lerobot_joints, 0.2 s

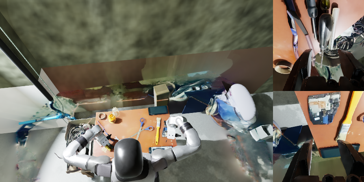R joints -62 -92 62 -4 -36 -50 44, 252 -262 100, 25 -4 -97, 20 98 1, 38. L joints -56 82 -61 -20 22 -6 -76, 244 219 65, 14 19 -97, -63 78 6, 40. Camera -158 -28 1165, 56 -3 -83, -10 -100 -2
{"right_j1.pos": -62.0, "right_j2.pos": -92.2, "right_j3.pos": 62.2, "right_j4.pos": -3.7, "right_j5.pos": -35.9, "right_j6.pos": -49.8, "right_j7.pos": 43.9, "right_grip.pos": 47, "left_j1.pos": -56.3, "left_j2.pos": 81.6, "left_j3.pos": -61.4, "left_j4.pos": -19.6, "left_j5.pos": 22.4, "left_j6.pos": -6.3, "left_j7.pos": -76.1, "left_grip.pos": 49}

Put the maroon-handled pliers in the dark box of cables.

{"right_j1.pos": -62.0, "right_j2.pos": -92.2, "right_j3.pos": 62.2, "right_j4.pos": -3.7, "right_j5.pos": -35.9, "right_j6.pos": -49.8, "right_j7.pos": 43.9, "right_grip.pos": 48, "left_j1.pos": -58.8, "left_j2.pos": 65.7, "left_j3.pos": -60.2, "left_j4.pos": -15.6, "left_j5.pos": 27.7, "left_j6.pos": 4.7, "left_j7.pos": -84.7, "left_grip.pos": 50}
